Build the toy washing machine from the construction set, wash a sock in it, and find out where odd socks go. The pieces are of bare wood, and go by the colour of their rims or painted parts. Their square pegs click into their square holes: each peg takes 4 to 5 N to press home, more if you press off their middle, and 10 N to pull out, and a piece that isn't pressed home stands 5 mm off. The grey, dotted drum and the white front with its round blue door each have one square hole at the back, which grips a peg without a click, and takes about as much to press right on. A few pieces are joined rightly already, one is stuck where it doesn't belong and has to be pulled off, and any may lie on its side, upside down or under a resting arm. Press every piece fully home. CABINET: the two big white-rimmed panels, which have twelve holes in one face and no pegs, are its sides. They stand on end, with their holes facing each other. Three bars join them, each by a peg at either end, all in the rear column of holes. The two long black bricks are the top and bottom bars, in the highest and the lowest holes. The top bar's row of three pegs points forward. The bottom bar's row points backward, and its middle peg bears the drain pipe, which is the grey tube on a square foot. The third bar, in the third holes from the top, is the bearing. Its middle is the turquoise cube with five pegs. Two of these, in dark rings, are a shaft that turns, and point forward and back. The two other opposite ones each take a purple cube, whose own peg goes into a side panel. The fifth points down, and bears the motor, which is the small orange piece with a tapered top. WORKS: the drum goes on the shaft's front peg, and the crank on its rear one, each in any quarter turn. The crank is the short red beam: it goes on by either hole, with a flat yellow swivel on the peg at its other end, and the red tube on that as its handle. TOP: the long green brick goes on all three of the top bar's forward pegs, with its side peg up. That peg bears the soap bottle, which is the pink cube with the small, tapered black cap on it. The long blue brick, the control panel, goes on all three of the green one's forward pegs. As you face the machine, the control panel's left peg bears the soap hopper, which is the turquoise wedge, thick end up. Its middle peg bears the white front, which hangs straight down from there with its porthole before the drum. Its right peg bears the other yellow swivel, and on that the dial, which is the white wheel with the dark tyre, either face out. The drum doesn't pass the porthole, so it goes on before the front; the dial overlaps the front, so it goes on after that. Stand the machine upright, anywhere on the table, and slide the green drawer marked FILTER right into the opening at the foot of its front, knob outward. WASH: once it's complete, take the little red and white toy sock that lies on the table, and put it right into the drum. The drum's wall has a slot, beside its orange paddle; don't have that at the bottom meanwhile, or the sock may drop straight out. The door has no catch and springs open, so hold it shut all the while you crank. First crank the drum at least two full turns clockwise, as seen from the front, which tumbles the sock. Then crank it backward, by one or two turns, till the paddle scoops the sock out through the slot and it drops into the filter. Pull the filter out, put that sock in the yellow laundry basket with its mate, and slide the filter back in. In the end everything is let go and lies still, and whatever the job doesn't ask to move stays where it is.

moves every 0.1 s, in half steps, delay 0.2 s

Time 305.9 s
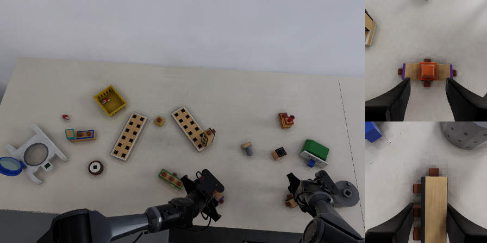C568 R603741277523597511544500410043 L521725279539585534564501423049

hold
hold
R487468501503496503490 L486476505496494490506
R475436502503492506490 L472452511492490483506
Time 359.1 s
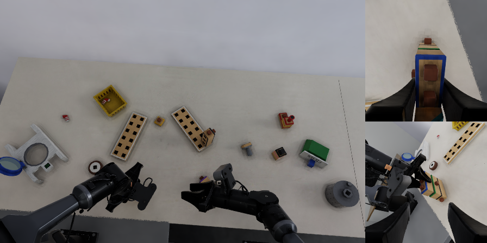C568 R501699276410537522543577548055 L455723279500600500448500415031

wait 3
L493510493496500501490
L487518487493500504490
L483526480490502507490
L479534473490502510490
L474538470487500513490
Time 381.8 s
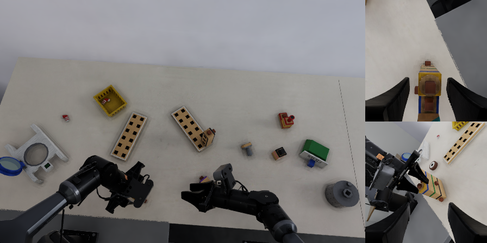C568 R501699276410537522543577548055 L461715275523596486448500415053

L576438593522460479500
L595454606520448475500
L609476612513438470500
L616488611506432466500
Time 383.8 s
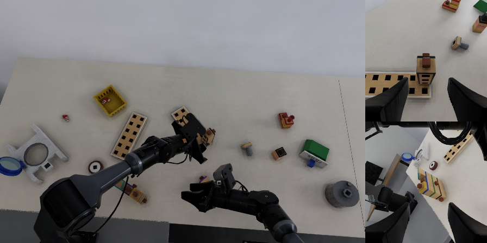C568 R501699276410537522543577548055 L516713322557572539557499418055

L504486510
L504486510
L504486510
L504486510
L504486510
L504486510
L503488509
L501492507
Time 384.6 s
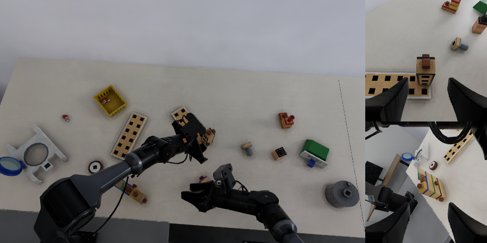C568 R501699276410537522543577548055 L516712322558571539557499418055

L500496503
L500496503
L500496503
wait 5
L510512510
L520522514
L521528516
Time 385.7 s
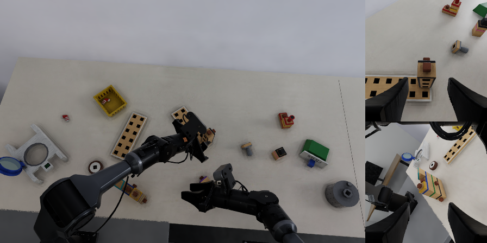C568 R501699276410537522543577548055 L517711323559570540557499418055

L520528512
L520524509
L517516506
L514514503
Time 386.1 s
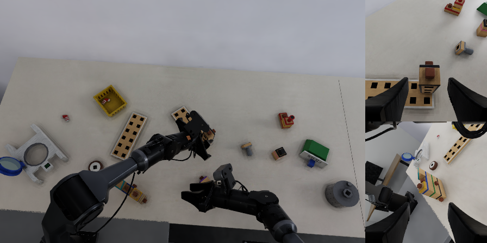C568 R501699276410537522543577548055 L519715326558570541557500418055

L514512503
L514512503
L513512502
L511512500
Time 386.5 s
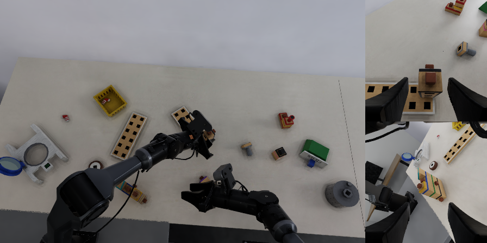C568 R501699276410537522543577548055 L521717327558570541557500418055

L510512502
L508508500
L506506497
L504502496
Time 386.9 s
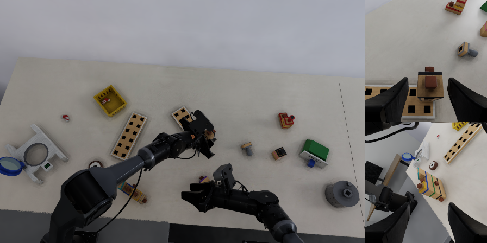C568 R501699276410537522543577548055 L523719328558570541557500418055

L504502496
L504502496
L503502497
L503502497
L503502497
L503504497
L501504496
L501504496
L501504496
L501504496
L501504496
L501504496
L501504496
L501504496
L501504496
L501504496
L501504496
L501504496
hold
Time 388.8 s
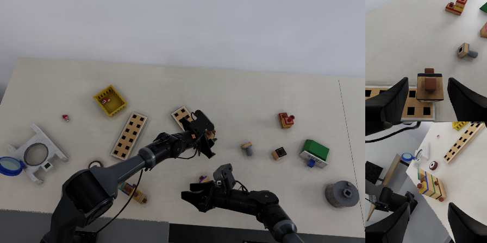C568 R501699276410537522543577548055 L523719328558570541557500418055

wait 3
L499502499500500500460
L499502499500500500460
L499502499501502501460
L499502499500502503470
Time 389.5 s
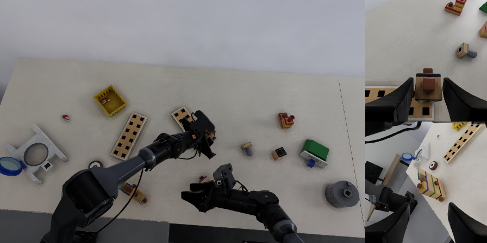C568 R501699276410537522543577548055 L523719328559570541557500418036

L499502499499502501470
L499502499499500501470
hold
hold
L494474500
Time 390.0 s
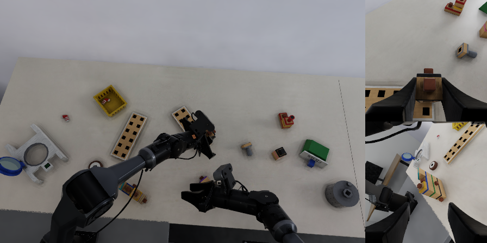C568 R501699276410537522543577548055 L523719328559570541557500418031

L490446504
L479450493499512504490
L469456483499522504490
L465464475503536503490
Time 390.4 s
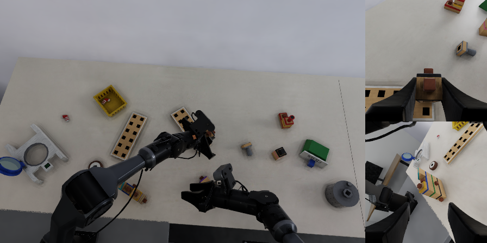C568 R501699276410537522543577548055 L523719327557572538556499417031

L464472466501544501490
L465476456501554499490
L465474450503560497490
L465474447504562493490
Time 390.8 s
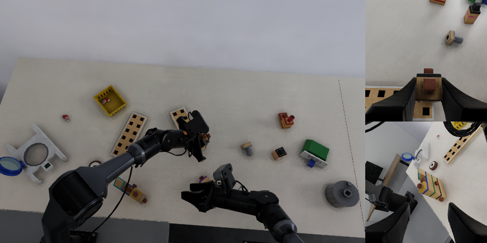C568 R501699276410537522543577548055 L517716322561575526540499408031

L465472444504562493490
L466472441504562490490
L466470441504564490490
L466472441502560490490
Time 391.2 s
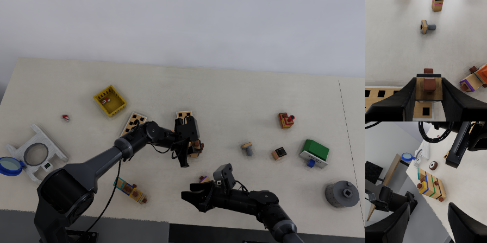C568 R501699276410537522543577548055 L511715314567574504508499400031

L465472447502556493490
L472490457502544493490
L476510464500536494490
L485510479500524494490
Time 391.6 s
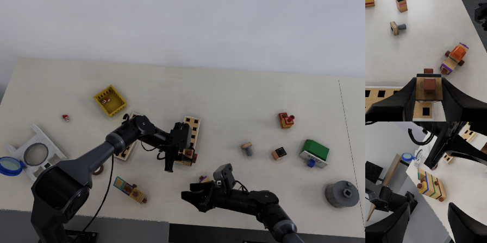C568 R501699276410537522543577548055 L505714306568572483477499403031

L492506486497514497490
L496496490497506497490
L499492493
L497490494
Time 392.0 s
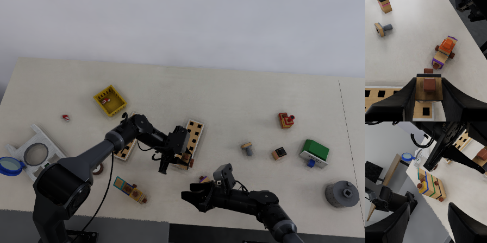C568 R501699276410537522543577548055 L503716303566571476466500406031

L497490494
L497490494
L497490494
L502498493
L506506492
L507508493
L506510494
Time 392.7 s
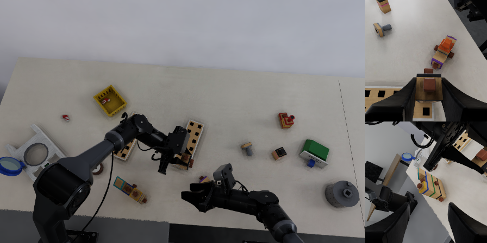C568 R501699276410537522543577548055 L503716303566571475465500406031

L504510499
L504510501
L504510501
L503512500
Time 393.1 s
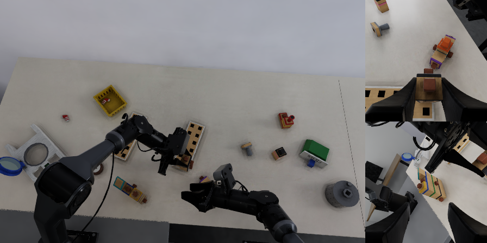C568 R501699276410537522543577548055 L503718302566570474465499406031

L499514499500500500490
L499514499
L500510500
L500510500
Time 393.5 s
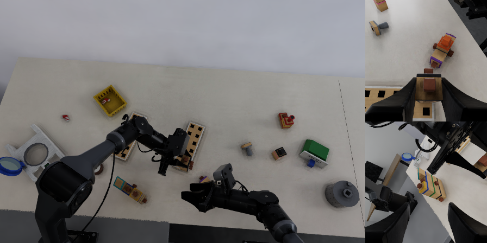C568 R501699276410537522543577548055 L503719302566570474464500407031

L500510500
L500510500
L500510500
L500510500
L499510499
L499508499
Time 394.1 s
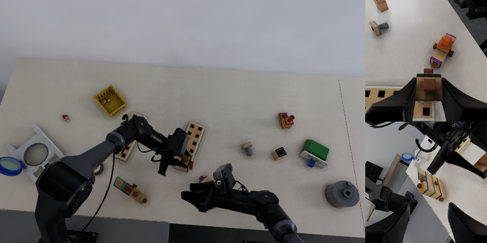C568 R501699276410537522543577548055 L503719302567570474465500406031

L499508499
L503502500
L504496501
L503496500
L503498500
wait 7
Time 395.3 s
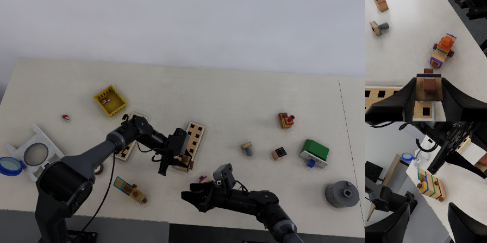C568 R501699276410537522543577548055 L503719302567570474465500406031

hold
hold
R515506530510508499500 L499502501
R530510560520516497500 L497504503
R557526593533524491500 L497504503
